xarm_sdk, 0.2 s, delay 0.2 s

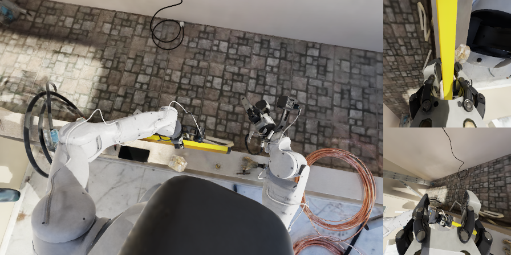R 519 -60 479, 73 64 -24, 36 -66 -65, 78. L 348 138 138, -8 -29 -95, -96 -22 15, 26. Camera 178 25 1214, 23 9 -97, 37 -93 0
right.set_servo_cartesian([518.6, -60.2, 479.1, -110.5, -45.8, -33.9])
right.set_gripper_position(549)
left.set_servo_cartesian([348.3, 138.2, 137.9, 171.0, -15.2, -74.8])
left.set_gripper_position(181)

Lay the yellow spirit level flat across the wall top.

right.set_servo_cartesian([494.8, -36.0, 433.6, -113.0, -39.0, -32.8])
right.set_gripper_position(540)
left.set_servo_cartesian([368.3, 129.9, 142.3, 165.2, -15.1, -63.9])
left.set_gripper_position(0)
